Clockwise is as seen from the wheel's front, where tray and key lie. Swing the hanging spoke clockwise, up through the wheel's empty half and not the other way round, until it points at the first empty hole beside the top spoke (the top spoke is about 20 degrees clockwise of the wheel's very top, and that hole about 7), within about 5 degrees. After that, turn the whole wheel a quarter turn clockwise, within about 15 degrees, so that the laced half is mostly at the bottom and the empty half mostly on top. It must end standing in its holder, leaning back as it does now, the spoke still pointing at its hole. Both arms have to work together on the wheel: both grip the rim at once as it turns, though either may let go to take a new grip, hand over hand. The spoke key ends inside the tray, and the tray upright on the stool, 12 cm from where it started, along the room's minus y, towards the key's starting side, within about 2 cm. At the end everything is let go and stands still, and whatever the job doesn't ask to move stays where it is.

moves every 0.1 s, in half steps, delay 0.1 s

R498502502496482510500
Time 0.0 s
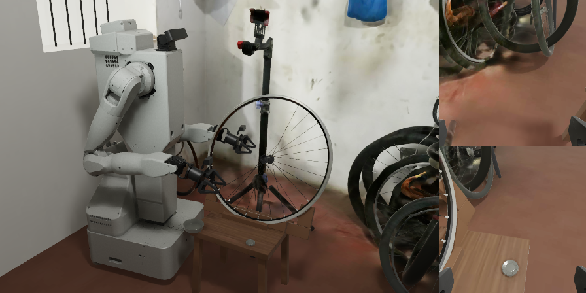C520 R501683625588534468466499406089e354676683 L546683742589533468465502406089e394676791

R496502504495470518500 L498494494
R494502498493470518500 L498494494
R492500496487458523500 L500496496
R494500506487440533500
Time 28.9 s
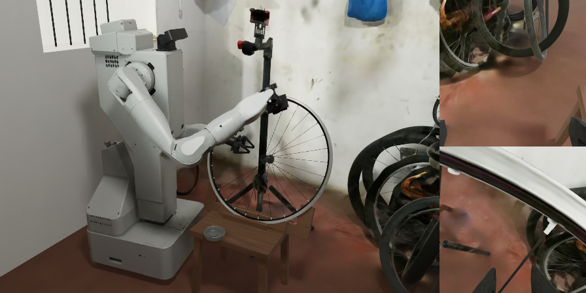C520 R577618710543546578588460475026e467646630 L543683741589529464463500407089e391675792

R425478473479486467509 L422536501482516497492
R420494505472482453505 L420536501480516495500
R411508533468476451507 L420540503480516497493
R411512539468476453500 L420540501482518497500e453458538
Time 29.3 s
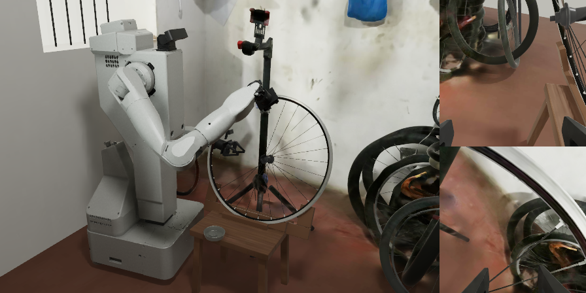C520 R565611704548546575579439487036e459644618 L529687739585519451452489413079e379667797

R417502531468478449506 L420536501482518495493
R417498529470478447500 L420536501482518495500
R417498527470478449506 L420536499480516497493
R415500529468476451505 L420536497480516497495
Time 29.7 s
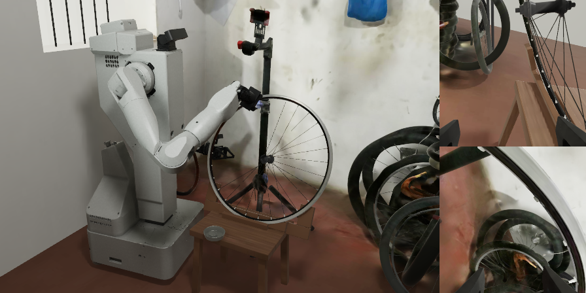C520 R548612713551546573553416516043e452645611 L514692739579507439441479422070e371660803

R415502533468476451507 L420528489482516497494
R417500531470476449500e471496473 L417524483482516497500
R429500535470476449506e479496481 L421510471484514497500
R439506540468476449500 L424502461488512496500
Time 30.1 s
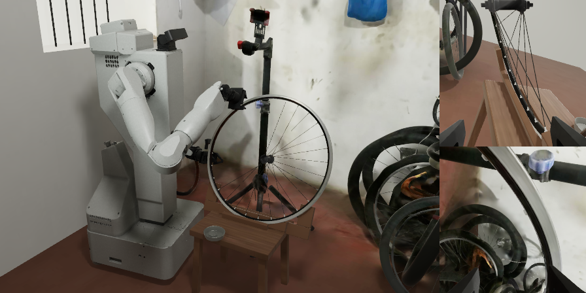C520 R530613720556542571512411544051e446643604 L497697736570494429431470434062e366654807

R462516545468476451507 L434492458490508498500
R480516547470476451505 L442488460490506498500
R493512538479482463505 L457490468494504498500
R499510530485488475500 L467490475496504498500
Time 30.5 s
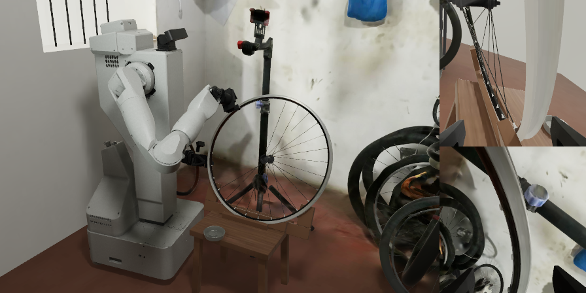C520 R523616729558539572475425561058e446642603 L484697728565488425427466441062e362650807

R499504518493494486500 L484494489
R500500506498498494500 L494496496
hold
hold
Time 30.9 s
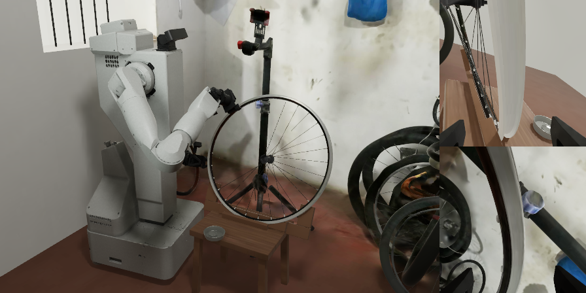C520 R523617732558537572466430563059e447642604 L481696725564486424425466443062e360649806

hold
R508504512500498500496 L510494490500500500494
R517512523 L517492479500500500494
R523514529500500500491 L523488475500500498491
R517512531500498500494 L523488475498500498494
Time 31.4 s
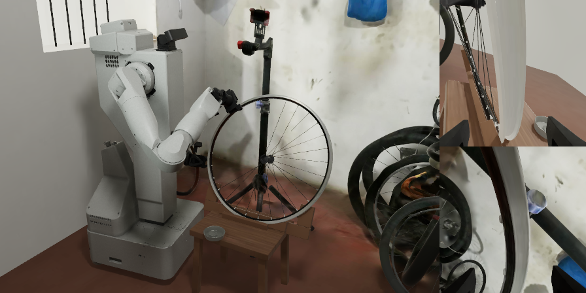C520 R526619734559537572466431564054e449642605 L482695724564487425425466442055e360650805

R515508525 L521490479e518516503
R515506515 L513494485e516512511
R511504514 L509494486
R509506514 L510496490
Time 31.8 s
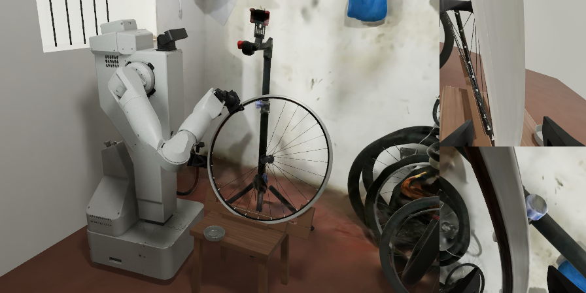C520 R528620738558537572466430563049e452643609 L485693720565485426426466442050e363653804

R509506514 L510498490500500500495
R508506512 L512496490
R508506512 L510496490e517508513
R506504510 L506498492e517506519
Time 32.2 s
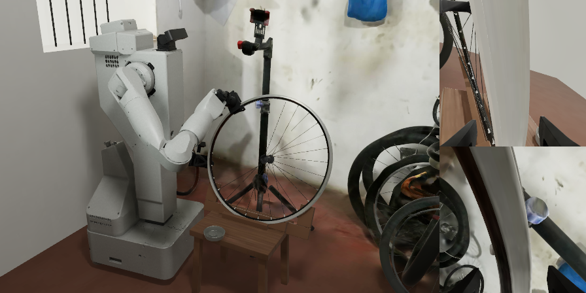C520 R530621740558538572466431563049e453644611 L487693719565485425426466442045e364654804

R504502506502500498494 L502498494500504500494
R502500502502500498494 L504500502502502500494
R500502500500500500488 L502498500502500500488
R500502500500500500488 L500500500500500500488
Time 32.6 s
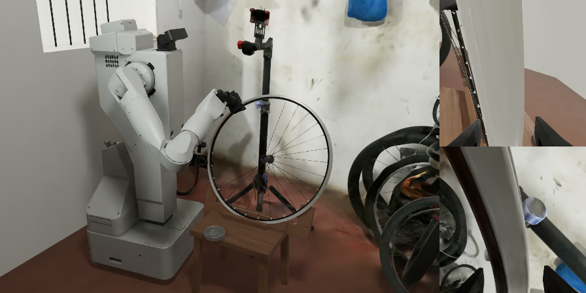C520 R530621741558536573464431563042e454644612 L487693717564485425425466443037e366655806

R500502500500500500488 L500500500500500500488
R500502500500500500488 L500500500500500500488
R500500500500500500488 L500500498500502500488
R500500500500500500488 L498500498500502500488
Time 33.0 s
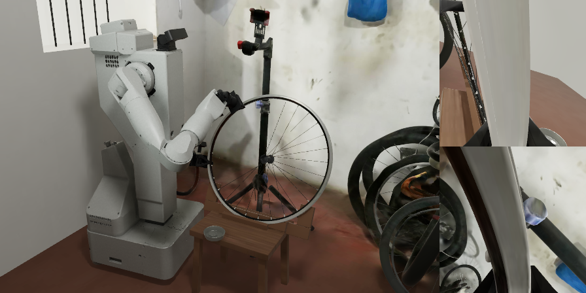C520 R531622741558537573465431563023e454644612 L488692717565486425426466442024e366655806

R500498500500500500488 L498500498500502500494
R500498500500500500494 L500500500500500500494
R500500500500500500494 L500500500500500500494
R500500500500500500494 L498500500500500500504
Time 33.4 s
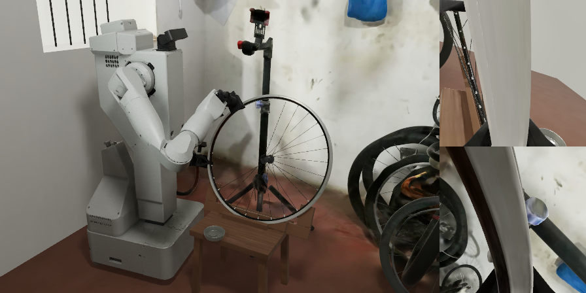C520 R531622741558537573465431563022e454644612 L488692717565486425426465442024e366655806

R500500500500500500504
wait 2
R504490504 L502490504
R506480506502500502500 L504480508
R522468507504504506500 L505458518500502502500
R536454507506506508500 L507440528498504502500e502478552
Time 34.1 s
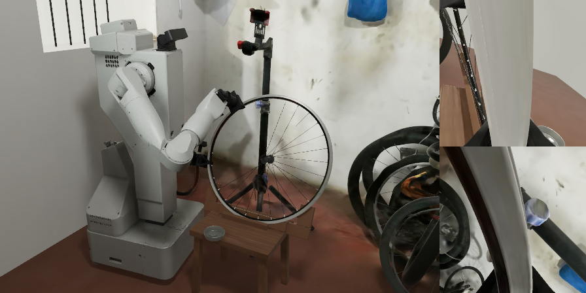C520 R531622741557538572466430563021e454644612 L488692717565487425426464443023e366655806

R550446500510508512500 L505424536498504502500e504470566
R558448494511510514500 L505420538498504504500
R556454492510510512500 L507426536498502504500
R558458490510510512500 L511426534496502504500
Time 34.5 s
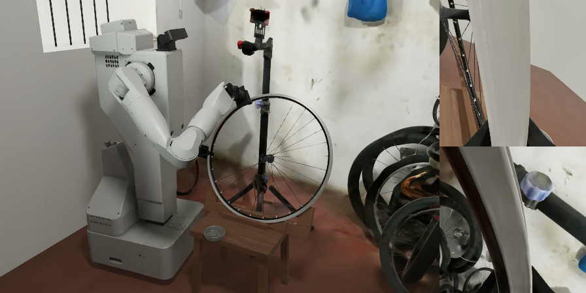C520 R540616740557540571479423561021e461642617 L489682723562491422426460446024e366649817

R562458486511512514500 L513426534496502506500
R565454484511512514500 L517422533496502506500
R565456482513512514500 L521420533498502506500e512476546
R567462477513512514500 L523420529498502506500e513482538
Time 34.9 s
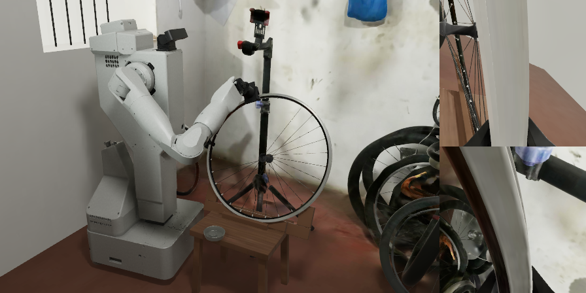C520 R553610737558543569496417555021e466639621 L491668730560495420428454449024e366644825

R569464473513514516500 L523420527498502506500
R546472486506508508500 L515444517
R543474484506508506500e519494521 L519444515498500502500
R553474476508510510500e519494523 L525438517498502508500e506512492
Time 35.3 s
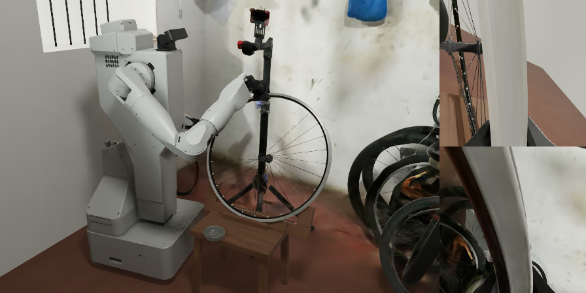C520 R563607732558545568509413549021e470637624 L495658735560498420430450449024e368641830

R567470471513512516500 L533420519496504508500e509522484
R545474482508508508500 L522444511
R545476480508508508500 L526444507496500502500
R555482470510510512500 L532438511498502506500e521540471
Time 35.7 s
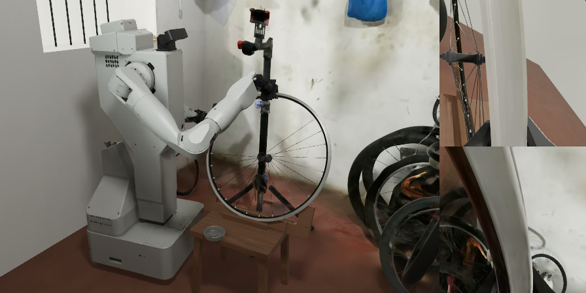C520 R573606728557547567522413543021e474636628 L500648738558502418432445451023e371645829

R567478465513514516500 L541420514496502508500e531558461
R547476474508510506500 L528440505
R545480472508510506500 L530442503496498500500
R551488466510510510500 L536438505498500506500e555558470
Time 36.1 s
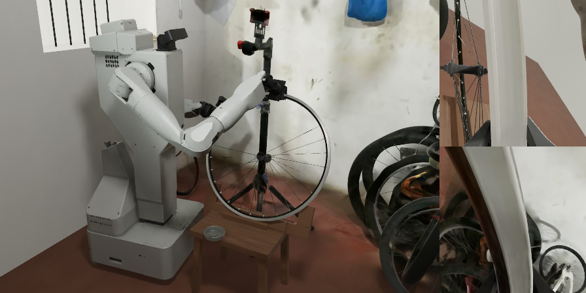C520 R582606722557549566535413535021e476634631 L506639741557505418435441452023e376653824

R565490460513512516500 L548424506498502508500e583570475
R545484470508510508500 L534442501
R543486470508510508500 L534442499494500500500
R549494464508510510500 L538440499496502506500
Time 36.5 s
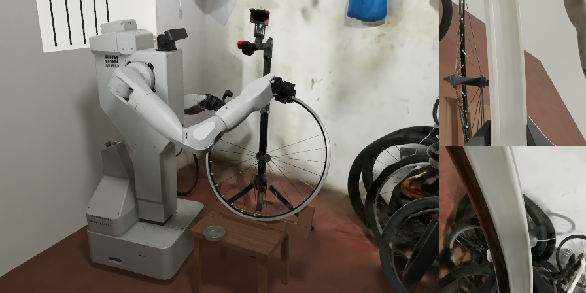C520 R591608716556551565546415527021e478633634 L514630742556510418439438451023e388663822

R560498456513514516500 L554430500496502508500e628532541
R562500448513516516500 L562424494496502508500e651518564
R558504448513514516500 L562424490498504510500e665502578
R558508446513516516500 L564428488500504510500e667492574
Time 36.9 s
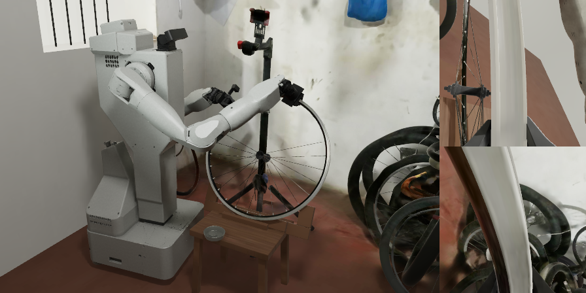C520 R598610711553553566557420519021e481631636 L521624742556513418444433451023e402667824

R558510444513516516500 L569426483498504508500e671478572
R556516444513516516500 L569428481498504508500e667458578
R552520444511516518500 L569432479498502510500e661442578
R550526440511518518500 L573434477498502512500e663430574
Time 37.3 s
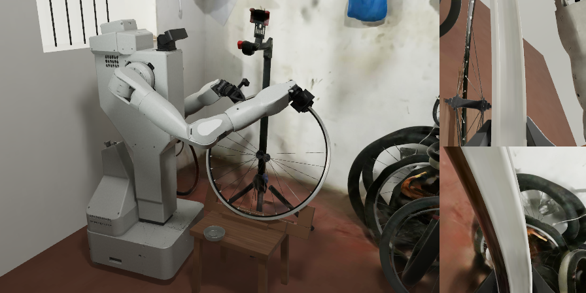C520 R608616702551555566570428506021e484628639 L534615740554520418450430449023e431664837

R548532436511518518500 L579434473500502512500e665422564
R542528442511516516500 L573438475500502510500e648424551
R538530445509516514500 L573438475500500510500e637428537
R532528449507514514500 L569442479498498508500e619436524
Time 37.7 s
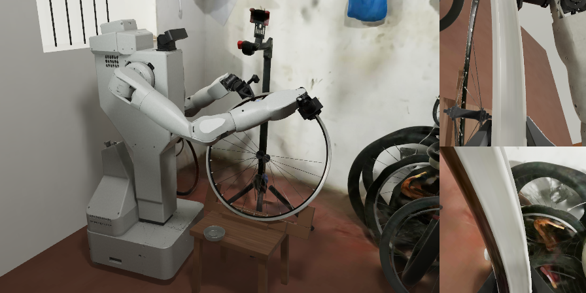C520 R615624693549556566579438494021e486626642 L545611737551527418455427448023e452654846

R526524459506512510500 L559446482496498504500e594452510
R519520467504508508500 L548454488496496502500e568468501
R513518475502506506500 L536460493494496500500
R509514482500504506500 L526466495494496500500
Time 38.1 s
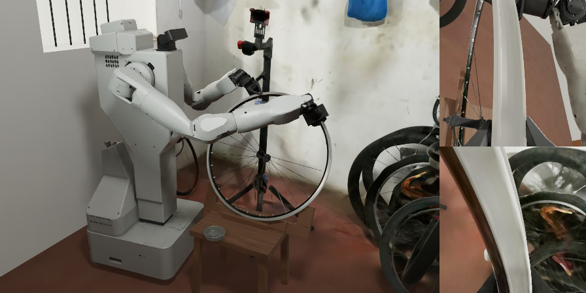C520 R619628686550557566582445485021e487624643 L553607733549532419458427446023e467646848

R504514488 L518476497494496498500
R500512490 L510480498492496498500
R498512490 L506484498492496498500
R498516490 L504490498492498498500
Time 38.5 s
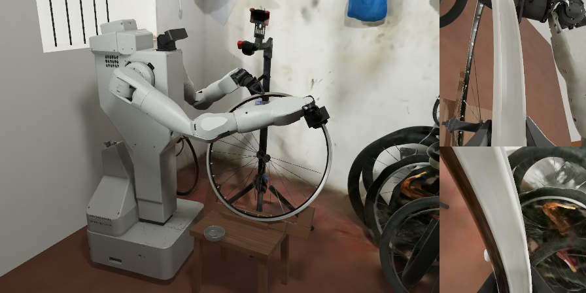C520 R620631684550558565583447483021e488623643 L556607732549532419459426446023e471645848

R498516490 L504492498494498498500
R498518488 L502496496494498498500
R498512490 L502490498494496498500e497518484
R498508494 L502486500494496498500e497516486
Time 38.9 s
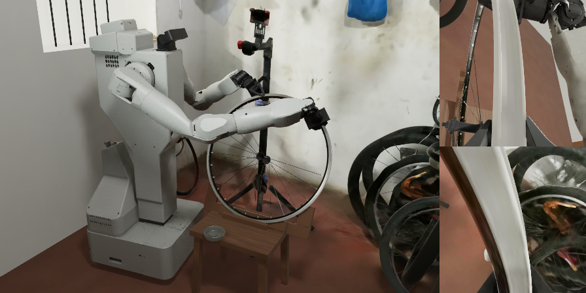C520 R620632683550558565583447483021e487624643 L556608731549532419459427446023e470646847

R498504494 L502484500494498500500
R500506494 L502482500
R500506494 L502482502
R500506494 L502482502
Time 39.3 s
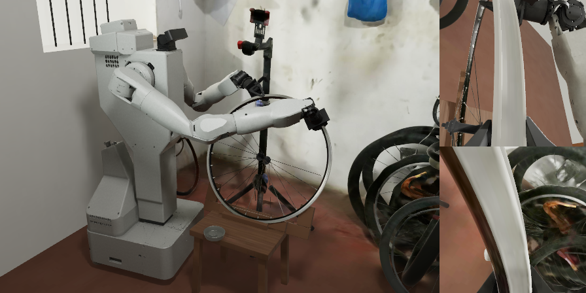C520 R620633683550557565583447483021e487624643 L556609731550532419459426446023e469648846

R500504496 L502484502
R500504496 L502484502
R500502496 L502486502
L502488502
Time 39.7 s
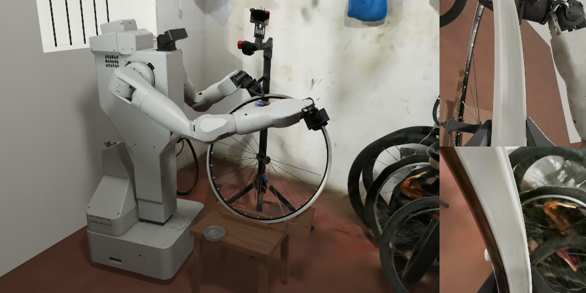C520 R620632683550557565583447483021e487624643 L556608731549531419460426447024e469648846

R500504496 L502490502
R500504496 L502494500
R500502496 L502496500
hold
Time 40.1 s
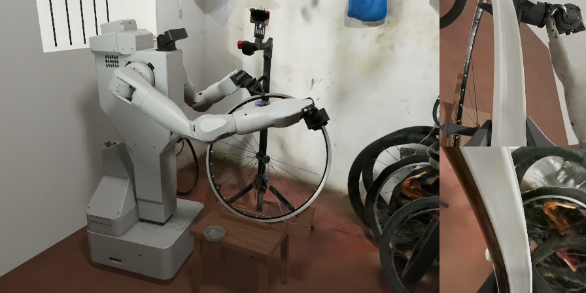C520 R620632683550557565583447484021e487624643 L556607731550530419460425447024e470648846

R500504498
R500504498
hold
R500502498500500500535 L498500500500500500533
R502502498500500500535 L498500500500500500533
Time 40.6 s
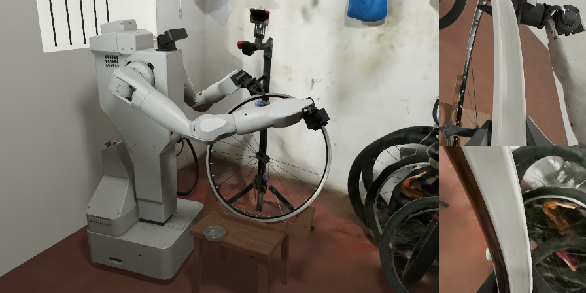C520 R620632683550557565583447484021e487624643 L556607731550530419460425447024e470648846

R498496506506500502524 L496514498504502502523
R499488514506500500505 L494536494508502506505
R500490512 L496530498506502506500
R500494508 L498516500
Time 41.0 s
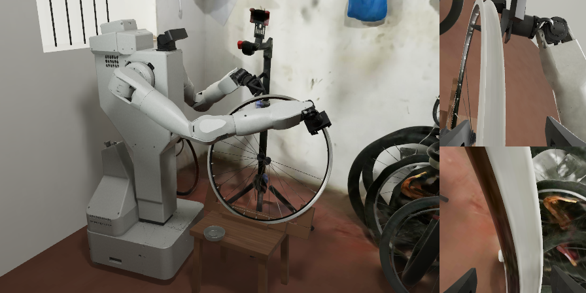C520 R620635680550558564583447483054e486625642 L556603731551527419458425449055e470648846

R500496504 L500506500
R490482490 L491498516
R479472475 L481492531
R464454455 L470488551
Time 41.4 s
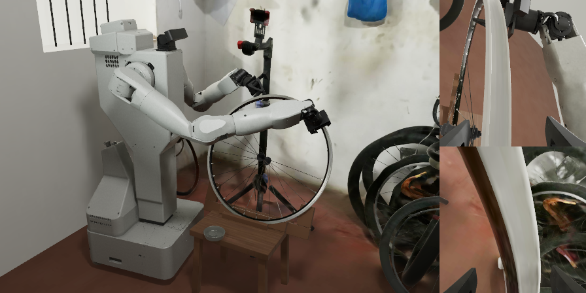C520 R619633681550558565583447483054e486625641 L555604733551528419459425449055e468648847

R457452430 L458488558
R461460431 L462494553
R468470445 L469500539e449484532
R483486473 L483504517e471482525
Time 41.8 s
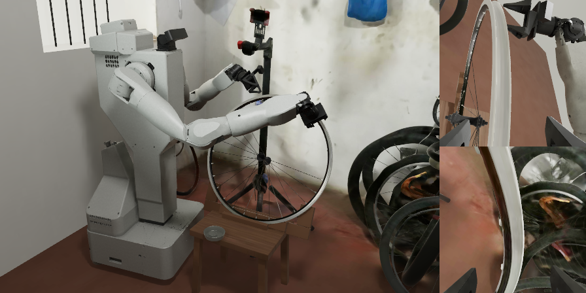C520 R613624671551557564582446483054e482627633 L550600743552528419458425448055e460647851

R492500496 L492506504
R498504506 L498504498
R498504504
hold
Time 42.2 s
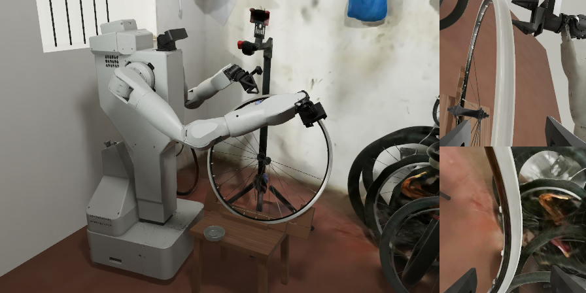C520 R611622667551557564582446482054e480627630 L547601745550529419459425448055e456645853

hold
hold
hold
hold
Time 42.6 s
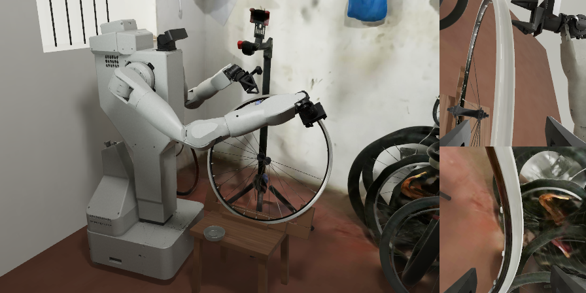C520 R610622667551557564582446482054e480627630 L547601745550529418459425448055e456645853

hold
hold
hold
hold
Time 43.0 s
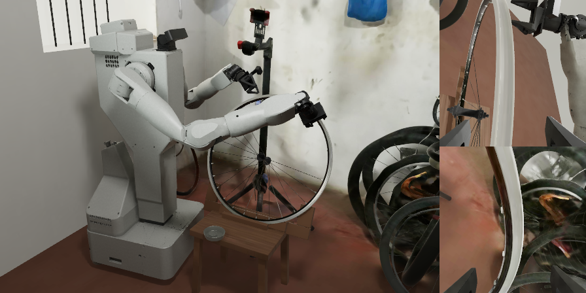C520 R610622667551557564583446482054e480627630 L547601745550529418459425448055e456645853

hold
hold
hold
hold
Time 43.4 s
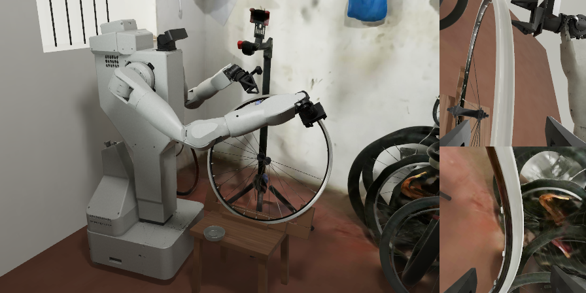C520 R610622667551557564583446482054e480627630 L547601745550529418459425448055e456645853

done
